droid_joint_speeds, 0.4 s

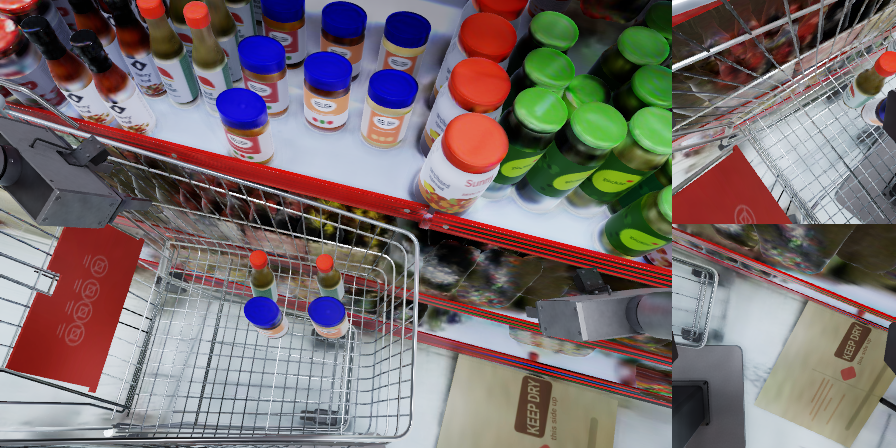R joints 127 -59 -89 -119 42 135 20, 372 -420 -58, 29 0 -96, -1 -100 0, 80. L joints -38 75 58 -95 -148 20 18, 603 183 10, 31 -41 -86, -77 -64 3, 80. Camera 255 -39 562, 42 -11 -90, -13 -99 6

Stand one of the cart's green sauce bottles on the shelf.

[0.00, 0.00, 0.00, 0.00, 0.00, 0.00, 0.00, 0.00, 0.49, 0.59, -0.03, 0.21, -0.19, -0.39, 0.09, 0.00]
